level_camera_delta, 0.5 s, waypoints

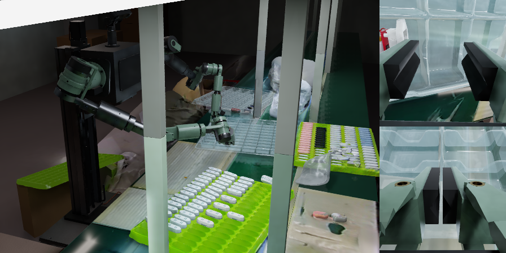R 194 816 1974, 19 64 75, 97 0 -24, 2. L 133 804 2143, -9 94 -33, -23 -35 -91, 40. Camera 846, 0 34 94, 100 0 0

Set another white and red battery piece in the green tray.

R500500500500500500498 L501492510501500500501
